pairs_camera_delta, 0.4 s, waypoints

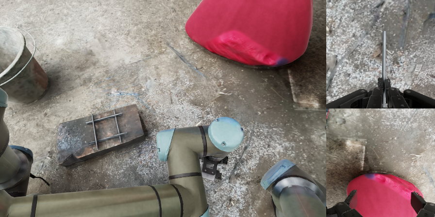R 535 -128 432, -1 -7 100, -100 3 -1, 88. L 158 191 677, 6 44 89, -95 -24 18, 6. Camera 771, 0 -42 -91

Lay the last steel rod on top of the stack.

R: grip=+1 | L: position x=-135 y=-73 z=-18 rotation rx=-0.5 ry=-8.1 rz=-12.5 grip=-5
